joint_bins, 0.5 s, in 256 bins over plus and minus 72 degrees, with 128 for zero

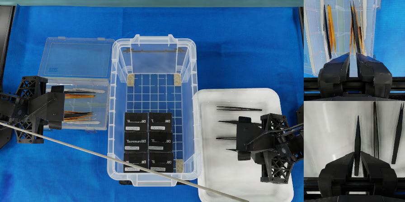R joints 21 -14 62 -7 30 32, -63 -247 32, 1 22 -97, 100 -10 -1, 10. L joints -3 -24 67 20 32 -18, 26 256 52, 17 -29 -94, -98 1 -18, 10. Camera -163 -2 766, 30 2 -95, 2 -100 -1

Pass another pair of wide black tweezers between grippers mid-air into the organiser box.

104 107 101 143 174 91 0 106 128 103 157 171 105 153
